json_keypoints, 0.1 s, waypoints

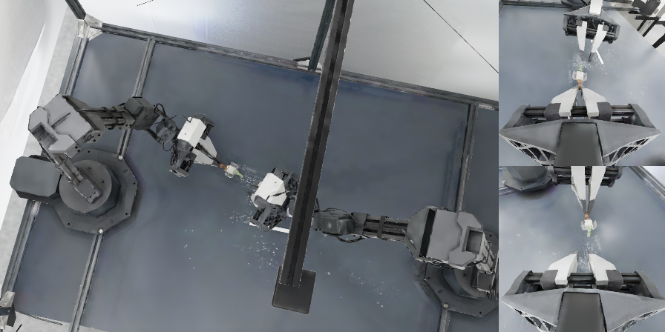R 80 75 41, 27 74 -62, 94 -33 1, 17. L 128 186 53, -25 -81 -53, -97 23 10, 5. Camera -135 39 1444, 19 4 -98, 21 -98 0
{"right": {"points": [47.5, -12.9, 115.8, 62.0, 81.6, 41.0, 97.0, 69.3, 41.4]}, "left": {"points": [158.3, 283.6, 116.0, 116.3, 189.1, 53.9, 140.6, 183.4, 51.3]}}

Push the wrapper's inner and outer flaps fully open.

{"right": {"points": [53.4, -1.5, 133.2, 66.3, 95.1, 60.0, 106.4, 80.2, 59.9]}, "left": {"points": [158.6, 283.5, 115.7, 119.2, 188.3, 53.3, 138.6, 183.8, 51.3]}}
